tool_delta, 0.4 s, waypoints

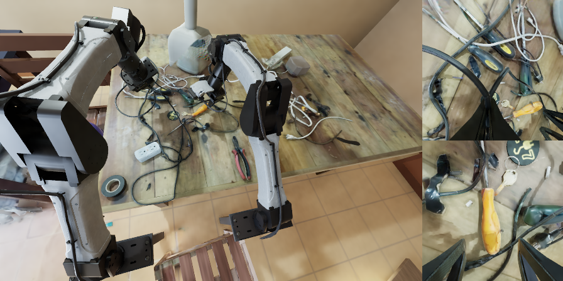R 30 496 451, -30 95 -7, -65 -15 75, 58. L -182 424 441, 7 92 40, 76 -31 58, 5. Camera 566, 10 88 47, 99 -11 0

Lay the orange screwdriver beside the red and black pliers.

R500499501500500500499 L500500500500500500495
